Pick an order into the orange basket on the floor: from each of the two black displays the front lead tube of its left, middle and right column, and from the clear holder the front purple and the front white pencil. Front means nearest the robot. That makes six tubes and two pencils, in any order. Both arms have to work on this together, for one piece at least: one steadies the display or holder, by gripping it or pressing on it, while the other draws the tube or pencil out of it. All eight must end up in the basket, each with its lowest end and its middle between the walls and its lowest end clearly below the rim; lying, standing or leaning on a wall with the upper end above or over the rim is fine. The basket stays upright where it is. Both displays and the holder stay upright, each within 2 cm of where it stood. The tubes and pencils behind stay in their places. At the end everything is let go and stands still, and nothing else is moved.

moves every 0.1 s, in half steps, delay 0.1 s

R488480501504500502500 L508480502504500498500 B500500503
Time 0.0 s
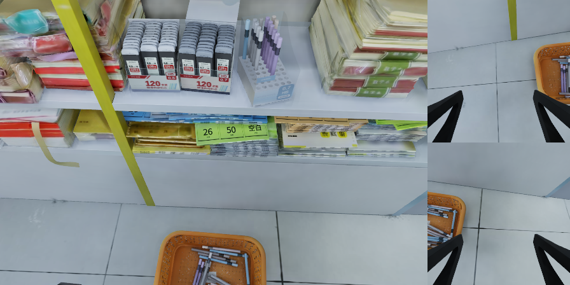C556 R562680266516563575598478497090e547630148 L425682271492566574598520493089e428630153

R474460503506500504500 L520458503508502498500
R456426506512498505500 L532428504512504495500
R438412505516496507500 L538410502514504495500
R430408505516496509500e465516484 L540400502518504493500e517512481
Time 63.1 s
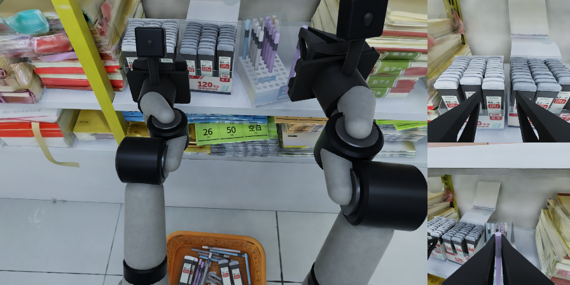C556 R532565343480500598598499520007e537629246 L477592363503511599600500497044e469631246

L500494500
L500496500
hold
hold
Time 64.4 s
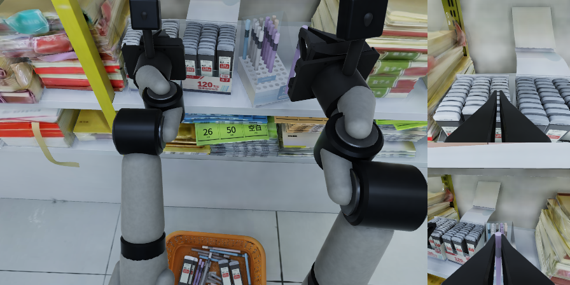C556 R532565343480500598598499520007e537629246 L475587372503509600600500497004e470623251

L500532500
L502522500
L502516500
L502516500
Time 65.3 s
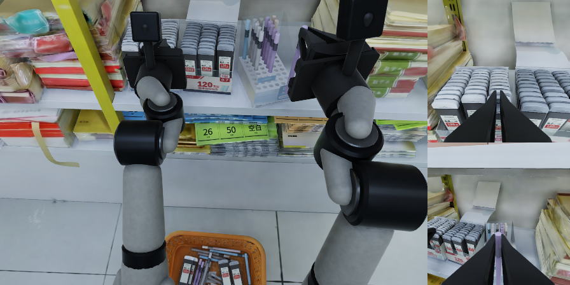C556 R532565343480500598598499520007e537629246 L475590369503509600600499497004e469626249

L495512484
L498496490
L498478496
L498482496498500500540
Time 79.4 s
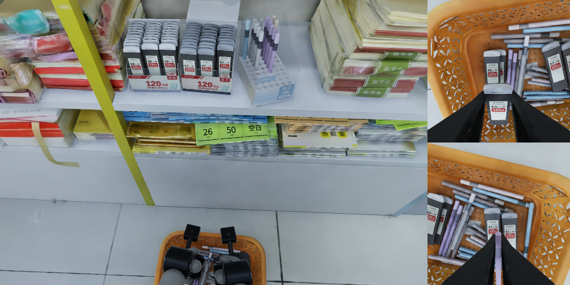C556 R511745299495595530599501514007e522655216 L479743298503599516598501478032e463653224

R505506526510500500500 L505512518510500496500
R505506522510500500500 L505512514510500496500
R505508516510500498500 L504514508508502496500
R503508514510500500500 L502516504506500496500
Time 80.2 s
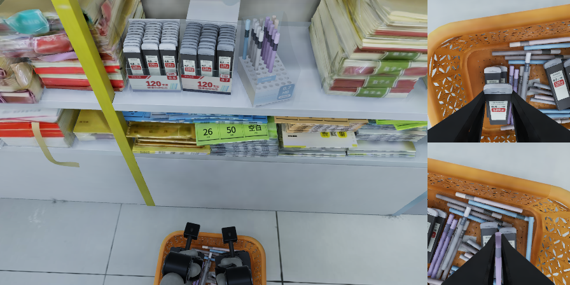C556 R511749304494591540599500514007e522654218 L480747303505596527598500479032e463652225

R504496508502500498515 L504502500500502498514
R506498506502500498510 L502502500500500498510
R506498504
R506498502
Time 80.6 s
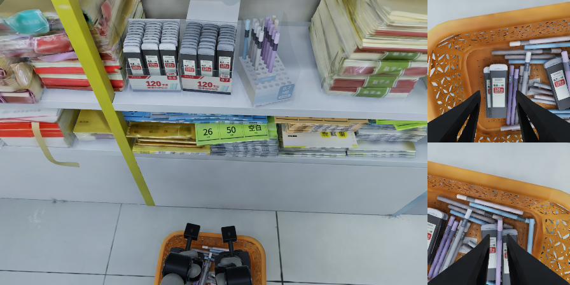C556 R511749305494591541599500514021e522654219 L480747303506596527598500479045e463652225

R504500502
R502498504
hold
hold
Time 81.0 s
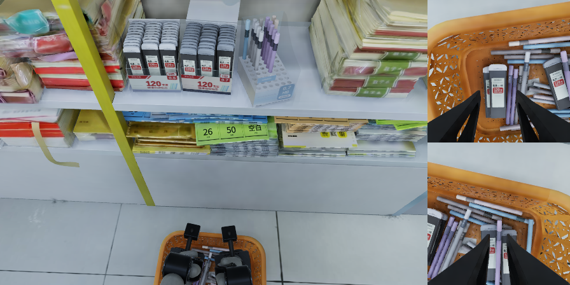C556 R512749305494591541599500514021e522654219 L480747303506596527598500478045e463652225

hold
R501460528504500500500 L503462526504500500500
R503420556508500502500 L505422556508500498500
R505392566518500503500 L501394568520502495500
R502388552524498505500 L499390558528502495500
R508394534524498505500 L490402539528500495500
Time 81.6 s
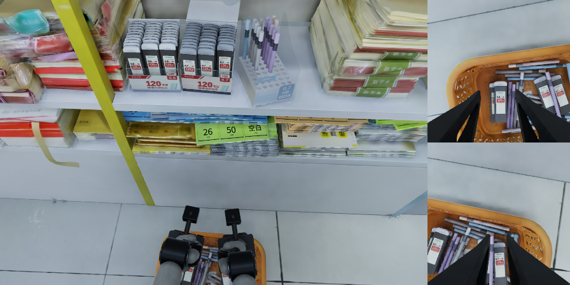C556 R514730317496586551599497512021e523655217 L481729316509592539598500478045e462653224

R509412518518498505500 L489422521522500495500
R505408522520498507500 L491414526522500495500
R502396532524498507500 L498400536526500493500
R502392532524498505500 L496396538528500493500
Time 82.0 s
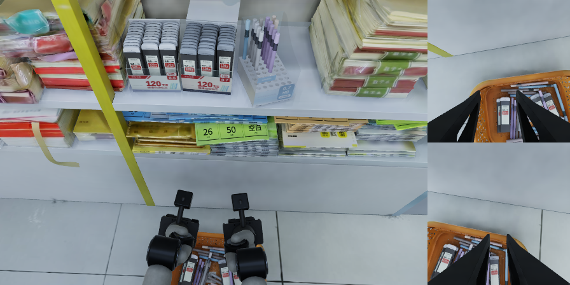C556 R517708324494576565599497512021e526657212 L478709323512583555598500479045e458656218

R501396530522498505500 L496400534526502495500
R503394528522496507500 L495402530526502495500
R503392528522496507500 L497398530526502493500
R503388528524498505505 L497392530526500493500
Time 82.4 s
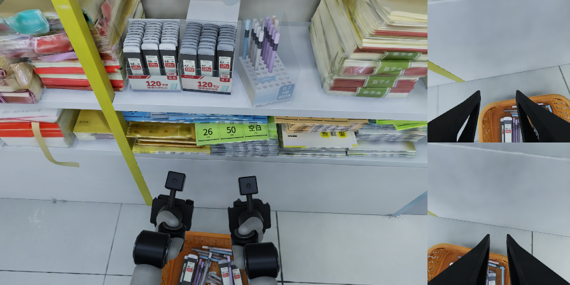C556 R519686330493564576599498511021e528657211 L476688331515570570598500479045e456656217

R503386528524498505505 L497392528526500495500
R501386524522496505500 L497386530528502495500
R501384524522494505500 L499386530528502495500
R501382520522494505500 L501386524526500495500
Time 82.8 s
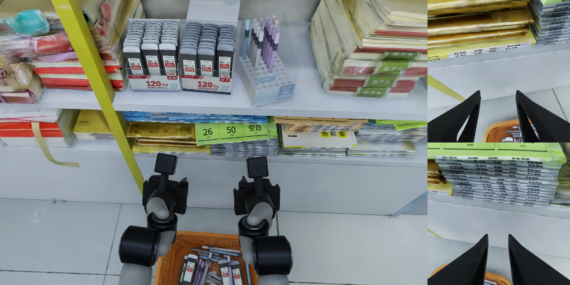C556 R521662335491550586599498511025e529656214 L475666337517555582598500479045e455656219

R501382516520494505500 L503384522524500495500
R503384514520496503500 L507382518524500495500
R503380512520494503500 L513380513524498495500
R498380506518492505500e520480537 L516382507522498495500
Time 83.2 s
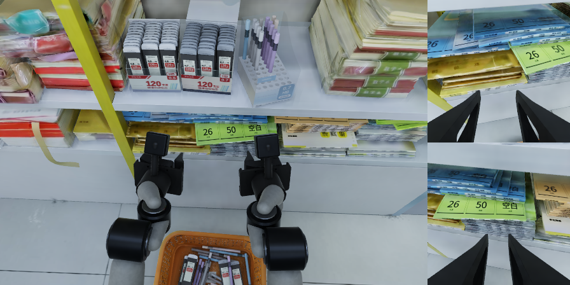C556 R522638339488536592599498514025e531653220 L475643341519539590598501479045e455653223

R498376504518494505500 L514382505518496495500e508480536
R500378506518494503500 L512382507518496495500
R500378510520494503500 L516380509520496497500
R500386534522490505500 L521390527520494497500
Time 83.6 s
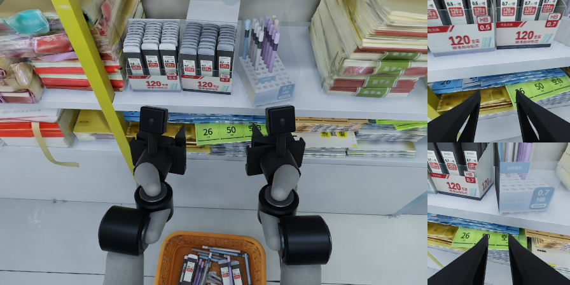C556 R523614340484524596599499517025e533648228 L478619343518526595598500481045e458649230

R495394556524488507500 L524396545518494497500
R501428564518490505500 L521426553514494497500
R492458552512490505500 L514452547510494498500
R496476542510492504500 L508474538504496500500
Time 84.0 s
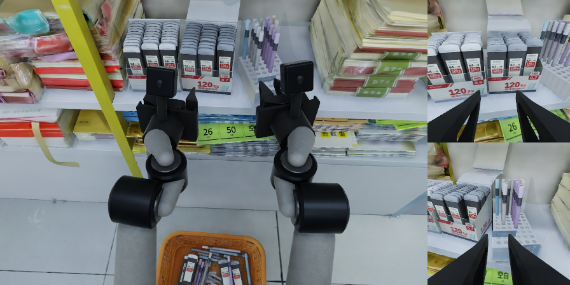C556 R524596350479509597598498521025e534641237 L484601351517514597598500482045e463641239

R496482534508494504500 L507484530502496500500
R495486528506494502500 L505480526504496500500e525482513
R493484522504494502500 L507480520e526484509
R493490512 L504490510
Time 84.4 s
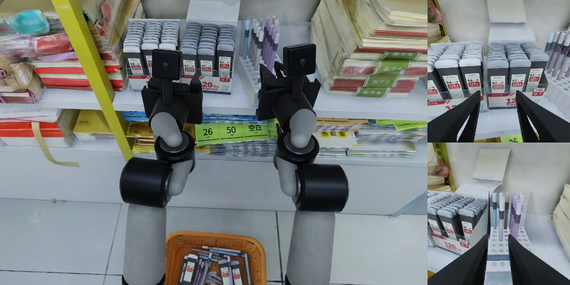C556 R524592357477504597597498524025e533638240 L485598357515512598599500485045e466637242

R494494510502496504500 L504494508502500500500
R495494512504496504500 L503494512
R497496514 L503494514502498500500
R495494514502496502500 L505490512
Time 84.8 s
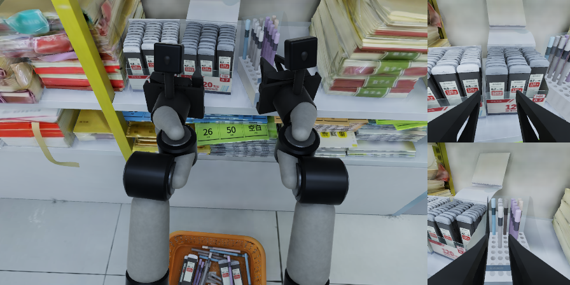C556 R524591359476502597597499524025e533636241 L486597359515512598599500485045e468635243

R495492514504494502500 L505492512
R495494512504494502500 L502494510
R496498506 L500494506
R494500502
